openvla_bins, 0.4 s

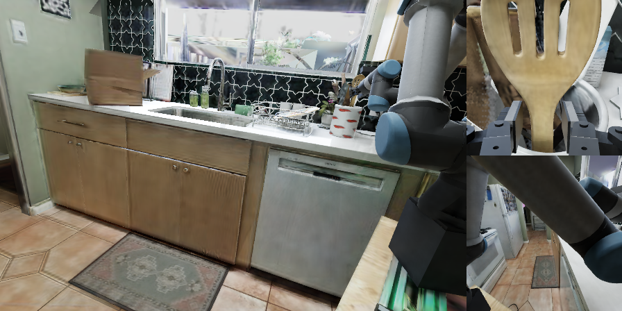R 647 -315 1174, 7 11 99, 99 12 -9, 29. Camera 263, 10 -94 -33

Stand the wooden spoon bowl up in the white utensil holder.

127 131 129 128 128 128 0
